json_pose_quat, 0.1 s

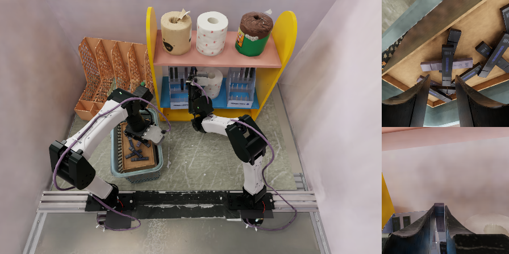R 491 -48 311, 89 1 46, 6 -99 -9, 12. L 236 181 180, -6 -15 -99, -88 47 -1, 35. Camera -178 -8 951, 51 -3 -86, -1 -100 3
{"right": {"position": [0.491, -0.048, 0.311], "rotation": [0.050, -0.519, 0.025, -0.853], "gripper": 0.012}, "left": {"position": [0.236, 0.181, 0.180], "rotation": [0.067, 0.514, -0.854, 0.049], "gripper": 0.035}}

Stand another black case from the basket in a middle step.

{"right": {"gripper": 0.000}, "left": {"position": [0.234, 0.182, 0.179], "rotation": [0.072, 0.518, -0.851, 0.047]}}
